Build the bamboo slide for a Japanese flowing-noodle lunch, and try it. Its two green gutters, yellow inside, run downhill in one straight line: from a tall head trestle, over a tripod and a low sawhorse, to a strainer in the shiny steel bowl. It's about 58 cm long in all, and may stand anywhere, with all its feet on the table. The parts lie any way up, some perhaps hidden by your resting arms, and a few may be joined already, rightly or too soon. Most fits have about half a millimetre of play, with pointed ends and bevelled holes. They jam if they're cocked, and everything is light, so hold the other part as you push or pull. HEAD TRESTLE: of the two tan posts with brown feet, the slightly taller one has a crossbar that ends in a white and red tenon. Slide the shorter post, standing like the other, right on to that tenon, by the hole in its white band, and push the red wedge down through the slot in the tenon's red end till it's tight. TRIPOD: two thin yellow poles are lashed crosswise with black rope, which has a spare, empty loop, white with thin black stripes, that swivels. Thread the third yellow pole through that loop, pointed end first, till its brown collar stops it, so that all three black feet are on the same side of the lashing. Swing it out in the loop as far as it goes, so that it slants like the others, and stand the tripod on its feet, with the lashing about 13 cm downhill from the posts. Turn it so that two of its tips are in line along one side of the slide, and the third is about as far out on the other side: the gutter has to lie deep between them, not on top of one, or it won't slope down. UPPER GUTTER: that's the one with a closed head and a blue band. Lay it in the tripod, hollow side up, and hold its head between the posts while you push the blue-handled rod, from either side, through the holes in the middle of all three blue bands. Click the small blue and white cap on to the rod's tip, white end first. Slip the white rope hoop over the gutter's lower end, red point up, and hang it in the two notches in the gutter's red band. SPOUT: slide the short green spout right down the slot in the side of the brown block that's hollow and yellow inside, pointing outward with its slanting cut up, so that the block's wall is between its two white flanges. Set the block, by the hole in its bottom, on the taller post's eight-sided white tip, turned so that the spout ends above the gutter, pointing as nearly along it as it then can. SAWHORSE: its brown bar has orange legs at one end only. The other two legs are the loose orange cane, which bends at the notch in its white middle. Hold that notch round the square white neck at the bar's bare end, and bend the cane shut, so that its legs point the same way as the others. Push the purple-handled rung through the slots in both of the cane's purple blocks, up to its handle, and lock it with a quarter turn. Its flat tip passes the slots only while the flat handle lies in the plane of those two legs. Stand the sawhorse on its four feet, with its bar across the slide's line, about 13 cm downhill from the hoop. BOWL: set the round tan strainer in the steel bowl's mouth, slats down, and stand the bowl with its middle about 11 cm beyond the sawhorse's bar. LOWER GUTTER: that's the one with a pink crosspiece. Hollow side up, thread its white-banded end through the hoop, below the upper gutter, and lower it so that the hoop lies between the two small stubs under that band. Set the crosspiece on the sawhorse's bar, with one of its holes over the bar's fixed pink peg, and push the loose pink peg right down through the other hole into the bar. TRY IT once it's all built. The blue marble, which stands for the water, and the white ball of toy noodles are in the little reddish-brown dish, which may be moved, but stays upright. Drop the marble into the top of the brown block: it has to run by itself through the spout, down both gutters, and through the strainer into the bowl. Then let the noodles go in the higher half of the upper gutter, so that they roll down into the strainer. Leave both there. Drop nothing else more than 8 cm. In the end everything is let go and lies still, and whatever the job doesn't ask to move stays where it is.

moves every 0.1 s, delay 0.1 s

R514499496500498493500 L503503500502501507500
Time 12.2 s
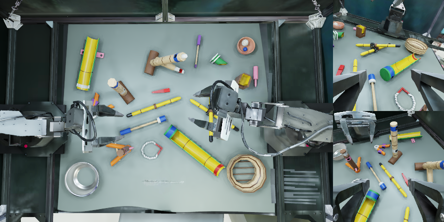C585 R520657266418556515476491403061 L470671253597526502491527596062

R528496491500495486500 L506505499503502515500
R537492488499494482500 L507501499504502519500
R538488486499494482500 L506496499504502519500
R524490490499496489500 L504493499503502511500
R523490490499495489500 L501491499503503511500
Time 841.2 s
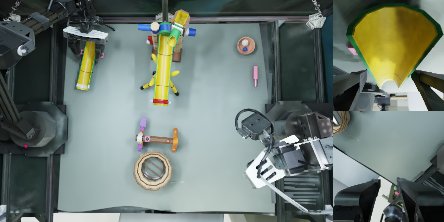C585 R562650225491597476417479448025 L427710313489571430401501516061

L502498499
L502498499
L502499499
L502499499
L502498499
L502498499
L502498499
L502498499
L501498500
L502498499
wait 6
L500500500500500500460
L500501500500500500460
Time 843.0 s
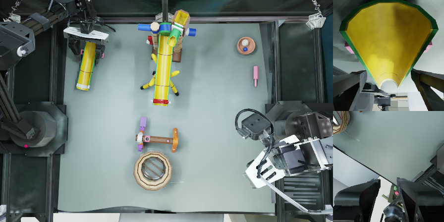C585 R562650225491597476417479448025 L427709313489571431401501516048

L500500500500500500460
L500501500500500500460
L500500500499500500460
hold
hold
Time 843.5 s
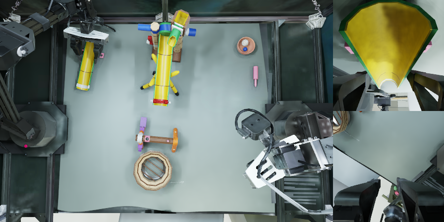C585 R562650225491597476417479448025 L427709313489571430401501516048

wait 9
L499502500
hold
hold
hold
hold
hold
L500488501
L501475501501499500490
L505460507503498499490
L510449513505498498490
L513441517507497497490
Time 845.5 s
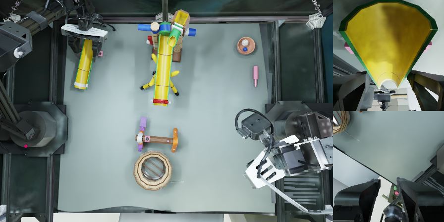C585 R562650225491597476417479448025 L428700314490571431401502516048

L514436518508497496490
L516433515510501495490
L516433511511505495490
L519440504511511495490
L520447499511515494490
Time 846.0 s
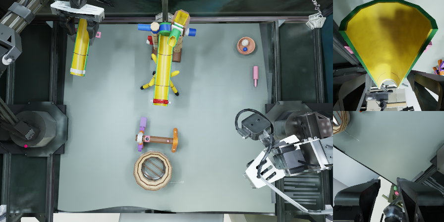C585 R562650225491597476417479448025 L435673321491580441403506522048

L521458495510519494490
L521465493509520495490
L520472492509521496490
L520476492509521496490
L520478491508522496490
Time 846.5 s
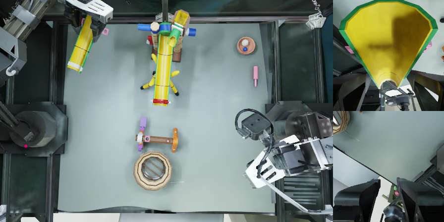C585 R562650225491597476417479448025 L443664318481586452413508549048

L520480491508521496490
L520481490508521496490
L520483490507522496490
L520484489507522497490
L521484489507521497490
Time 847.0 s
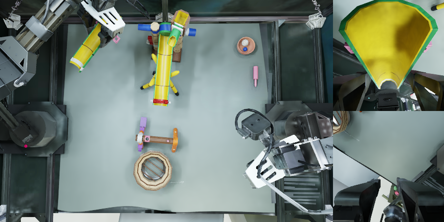C585 R562650225491597476417479448025 L452658314472590467435507576048

L521486488506521497490
L521487487505522498490
L521488487505522498490
L522489487505522498490
L522491486505521499490
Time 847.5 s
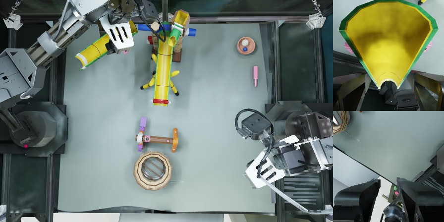C585 R562650225491597476417479448025 L461653309467593484464503593048

L521491485505521499490
L521491484505522500490
L522490483505522500490
L520491484505520500490
L518492485504517499490
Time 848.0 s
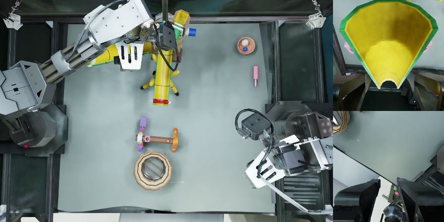C585 R562650225491597476417479448025 L470650301464593501497498600048

L514493489503514499490
L509495494503508499490
L507496495502506500490
L507496495503506499490
L507496494502507500490
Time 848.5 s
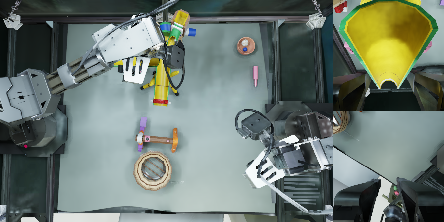C585 R562650225491597476417479448025 L474649298465593508512496599048

L508495493502507499490
L507495494502507499490
L507496494502506499490
L506496495502505499490
L504497497502503500490
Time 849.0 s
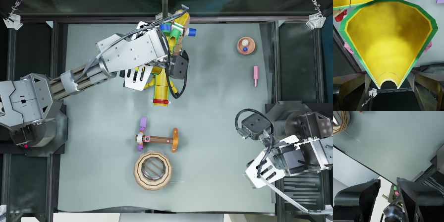C585 R562650225491597476417479448025 L476648295465593513521495598048

L503498499
L502498500
L502498500
L501497499
L501498499
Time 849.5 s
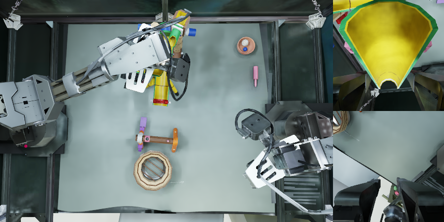C585 R562650225491597476417479448025 L477648295465593514523494597048

L501498499
L501498499
L501498499
L501498499
L501498500
L501497500
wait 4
L507496492502508500490
L513494484503516500490
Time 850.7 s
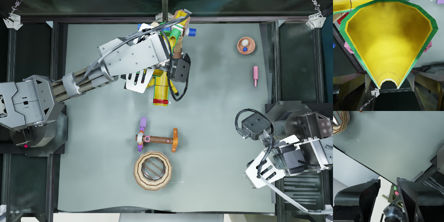C585 R562650225491597476417479448025 L478647295466593515525493597048

L519492476503521501490
L520492473504522501490
L518492474504521502490
L518492475504521502490
L517493474505520502490
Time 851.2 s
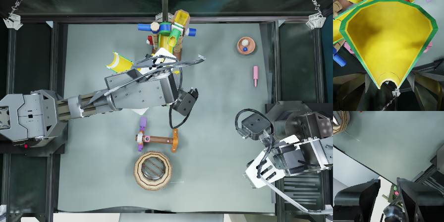C585 R562650225491597476417479448025 L486644283471591530556490582048

L516493473505520502490
L516493471505521502490
L516493471505521503490
L515493470506521503490
L514493469506520503490
